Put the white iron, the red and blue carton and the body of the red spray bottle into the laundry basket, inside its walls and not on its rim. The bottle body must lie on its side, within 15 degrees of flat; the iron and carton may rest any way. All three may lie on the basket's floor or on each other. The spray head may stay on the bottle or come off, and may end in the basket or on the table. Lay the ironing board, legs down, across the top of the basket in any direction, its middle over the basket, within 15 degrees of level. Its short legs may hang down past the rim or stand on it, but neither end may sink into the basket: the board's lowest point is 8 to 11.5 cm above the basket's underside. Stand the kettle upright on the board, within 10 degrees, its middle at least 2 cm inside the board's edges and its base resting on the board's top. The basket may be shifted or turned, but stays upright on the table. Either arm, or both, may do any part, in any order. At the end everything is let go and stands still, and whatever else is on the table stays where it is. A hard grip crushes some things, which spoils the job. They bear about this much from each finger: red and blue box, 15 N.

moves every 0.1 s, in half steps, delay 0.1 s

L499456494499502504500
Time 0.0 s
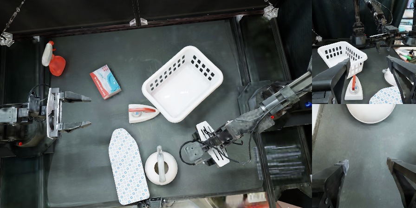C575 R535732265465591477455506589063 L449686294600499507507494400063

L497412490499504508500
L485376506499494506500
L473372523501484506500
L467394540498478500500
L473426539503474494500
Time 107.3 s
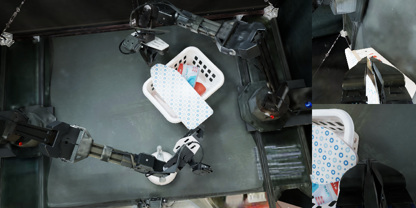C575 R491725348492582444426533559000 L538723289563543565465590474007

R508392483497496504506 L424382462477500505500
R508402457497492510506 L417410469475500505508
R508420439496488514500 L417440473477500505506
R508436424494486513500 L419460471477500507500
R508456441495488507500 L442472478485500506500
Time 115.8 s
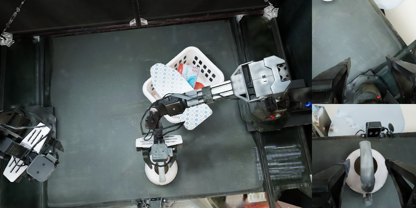C575 R502728252506562421400499492057 L425687257531592478448497415062

R508508489 L508518501507500505500
R507502491 L508518501505500505500
R507502493 L508518499505500505500
R505500493 L508518499505500505500
R507500493 L508518501505500505500
R505500493 L506518501505500507500
R505500493 L506518501507500505500
R505500493 L508518501507500505500
R505500493 L508518501505500505500
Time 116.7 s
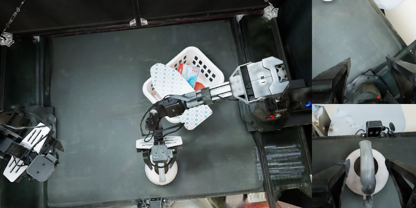C575 R502729252506562421400500492057 L425687257531593478448497415062

R507500493 L506518499505500505500
R505500493 L508518499505500505500
R505500493 L508520499507500505500
R505500493 L508518501505500505500
R505500493 L508518499505500505500
R505500493 L506520499505500507500
R505500493 L506518501507500505500
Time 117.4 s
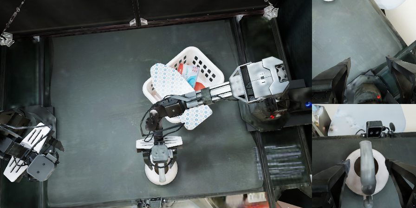C575 R502729251506562421400499492057 L425687257531592478448497414062

R503500496 L508518501507500505500
L506518501505500507500
L506518499505502505500
L508518499505500505500
L508520501507500505500
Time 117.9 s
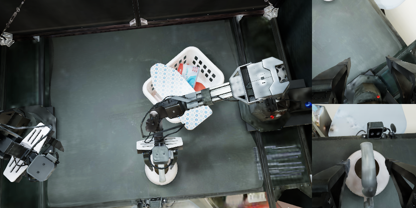C575 R502729251507562421400499491057 L425687257531592478448497414062

L508518501507500505500
L508518501505502505500
L506518499505502505500
L508518501505500505500
L506518501507500505500
L508518501507500505500
R500498500500498500460 L508518501505500505500
R500500500500498500460 L508518499505500505500
R500498500500500500460 L508520499505500507500
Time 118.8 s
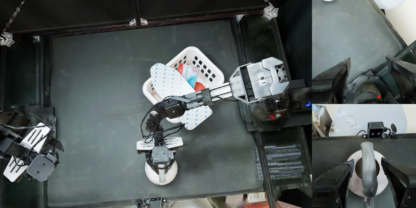C575 R503729251507561421400500491024 L425687257531592478448497415062

R496498499500500502476 L506518499505500505500
R498498500500500500481 L508518499505500505500
R496496499500500500481 L508518501507500505500
R498496500500500500481 L508518501507500505500
R496496499 L508518501505500505500
R496496499 L508518499505500505500
R496462501 L508518501505500507500
R497428504500502502490 L508518499505500505500
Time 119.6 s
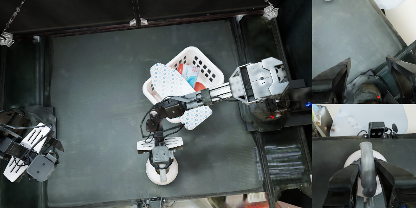C575 R503729251509562422400501490019 L425687257531592478448497415062

R497396520499510504490 L508518501507500505500
R498378532499516506490 L508518501507500505500
R501378557499524506490 L508518501507500505500
R502384575499532506490 L508518499505500505500
R509390584499536504490 L506518499505500507500
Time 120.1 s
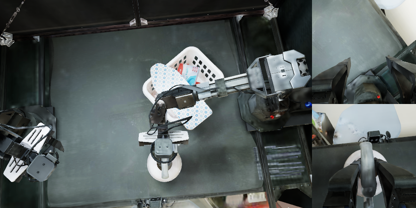C575 R505708258499561421400501502019 L425687257531592478448497415062

R513394584499538504490 L508518499505500505500
R515402587502538502490 L508518501505500505500
R516408591502538502490 L508518501507500505500
R515428589500536502490 L508520501507500507500
R515446587500534502490 L506518499505500505500
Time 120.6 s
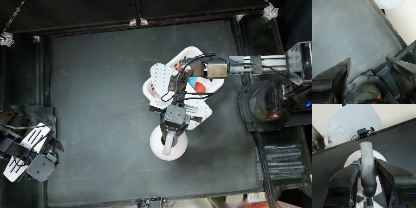C575 R508688276477561425404500529019 L425687257531593478448497415062

R514458578500532500490 L508518499505500505500
R514470578500530500490 L508518501505500505500
R513478582500530502490 L508518501505500505500
R513486584500530500490 L508518499505500505500
R515492585500530500490 L506520499507500507500
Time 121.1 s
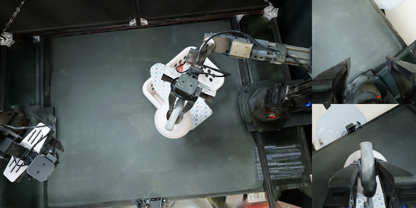C575 R512682293461561431413499549019 L425687257531592478448497415062

R515502585500530500490 L506518501507500505500
R514506578498528500490 L508518499505500505500
R509506556498520500490 L508520499505500507500
R506506545500516500490 L508518499505500505500
R505508539500512500490 L508518499507500505500
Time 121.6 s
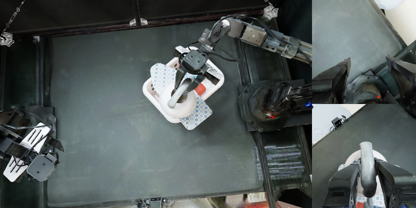C575 R515683307450562439422500563019 L425687257531592478448497414062

R503508541500512500490 L508518501507500505500
R503508537500512500490 L508518499505502505500
R504506531500510500490 L506518499505502505500
R503504525500508502490 L508520499507500505500
R503504523500508502490 L508518499505500505500
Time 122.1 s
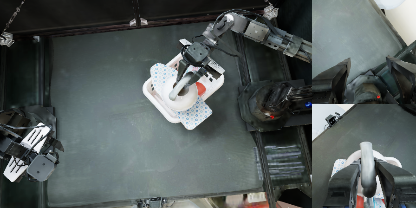C575 R516684313447562442426500568019 L425687257531592478448497414062

R501504522498508500490 L506518501505502505500
R499504522498508500490 L506518499505502507500
R499504522498508500490 L508520501507500507500
R498502516 L508518501507500505500
R499500510 L508518501507500505500
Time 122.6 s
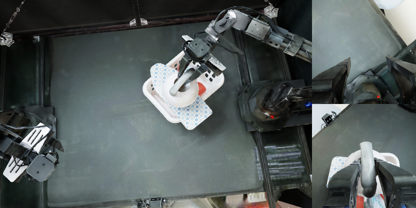C575 R517685317445562444429500570019 L425687257531593478448497415062

R497500508 L508518499505500505500
R497500506 L508518499505500505500
R497500506 L508520501507500505500
R497500506 L508520501507500505500
R497500506 L508520501507500505500
R497500506 L508520499505500507500
R497500506 L506520499505500507500
R497500506 L508518499505500505500
R497498506 L508518499505500505500
R497500506 L508518501505500505500
R497500506 L508520501507500505500
R497500506 L506520499507500507500
R497498506 L508518499505500505500
R497498506 L508520499505500507500
R497500506 L508520501507500505500
R497500506 L508520501507500505500
R497500506 L508520499507500505500
